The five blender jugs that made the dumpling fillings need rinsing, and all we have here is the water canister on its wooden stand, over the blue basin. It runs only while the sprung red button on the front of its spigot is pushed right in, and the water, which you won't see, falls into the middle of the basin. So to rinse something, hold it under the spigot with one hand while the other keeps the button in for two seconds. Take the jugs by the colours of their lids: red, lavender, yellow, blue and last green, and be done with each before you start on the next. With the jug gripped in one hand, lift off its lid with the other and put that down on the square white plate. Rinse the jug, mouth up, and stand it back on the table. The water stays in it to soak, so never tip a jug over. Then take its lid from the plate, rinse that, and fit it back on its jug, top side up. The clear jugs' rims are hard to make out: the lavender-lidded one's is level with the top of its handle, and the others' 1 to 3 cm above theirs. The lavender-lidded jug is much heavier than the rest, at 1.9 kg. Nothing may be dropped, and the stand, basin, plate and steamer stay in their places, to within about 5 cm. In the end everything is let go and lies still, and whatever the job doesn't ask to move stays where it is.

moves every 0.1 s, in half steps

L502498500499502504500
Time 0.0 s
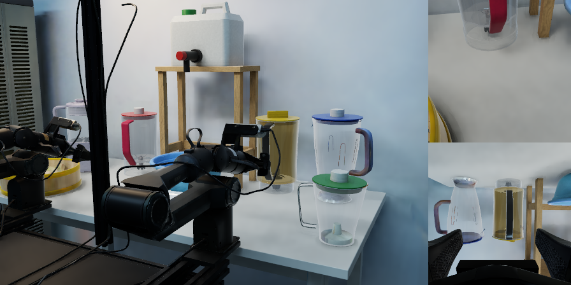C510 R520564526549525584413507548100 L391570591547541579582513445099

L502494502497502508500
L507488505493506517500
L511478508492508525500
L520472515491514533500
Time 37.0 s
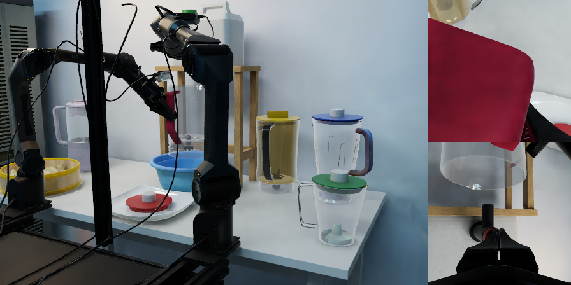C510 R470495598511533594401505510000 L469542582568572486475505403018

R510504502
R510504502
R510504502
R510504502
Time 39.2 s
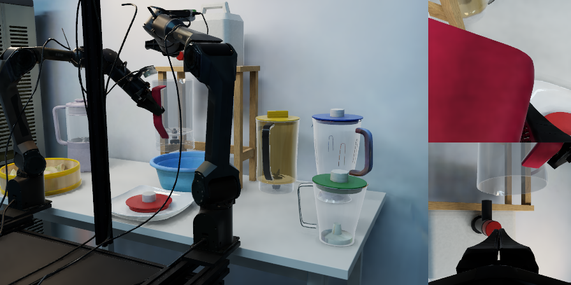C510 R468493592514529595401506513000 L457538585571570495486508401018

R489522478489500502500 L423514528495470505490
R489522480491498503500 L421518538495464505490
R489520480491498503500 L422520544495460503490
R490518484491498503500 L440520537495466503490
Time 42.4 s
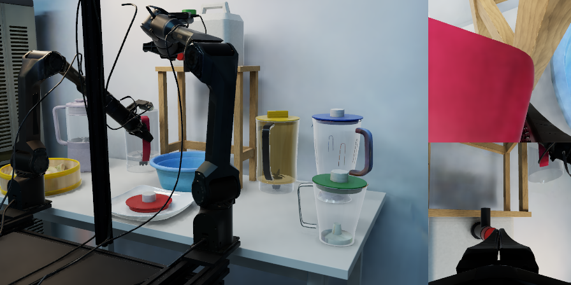C510 R466496589514533593401506512000 L440568637558570542554506416018

L493532493495502503490
L495526493493502505490
L495524491493502505490
L495522491493500503490
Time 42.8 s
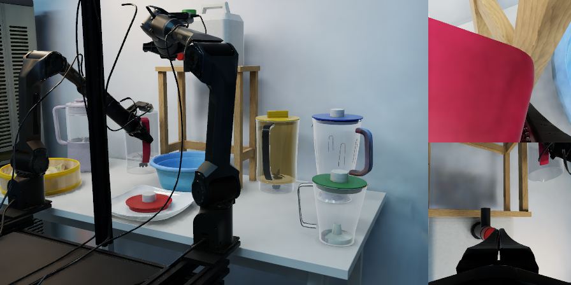C510 R466496589514533593401506512000 L440569637558570542554506416018

L495520493495502503490
L497518493
L497514493
L499508494
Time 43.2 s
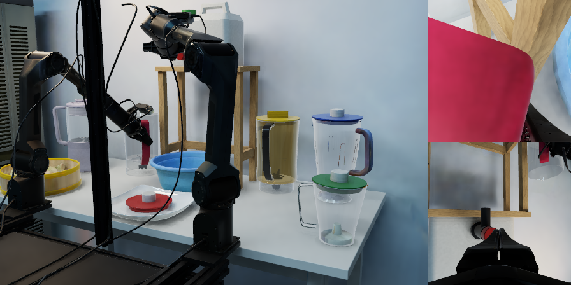C510 R466496589514533593401506512000 L440571637557571541553506416018

L499504496
L499504496
L499504496
L499502496
L501502496
L500502498
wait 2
L500502498498500500526
L498502498498500500526
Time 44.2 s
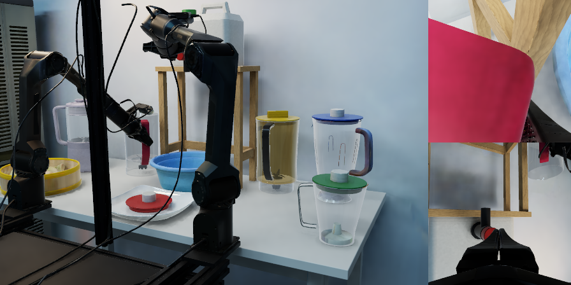C510 R466496589514533593401506512000 L440571637557571541553506415031

L498502500498500500521
hold
L500504498
L503504496
L503504496
L503504496
L503504496
L495496493
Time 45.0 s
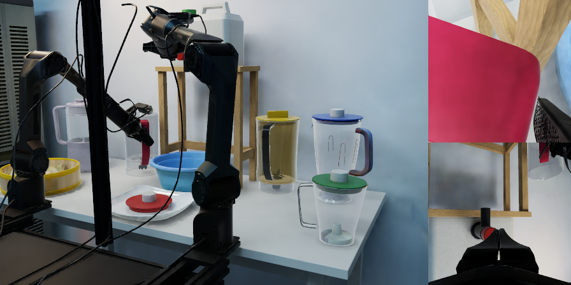C510 R466495589514533593401506512000 L439571637557571541553506416043

L487488490
L476476482
L467468477
L463472466498496502500
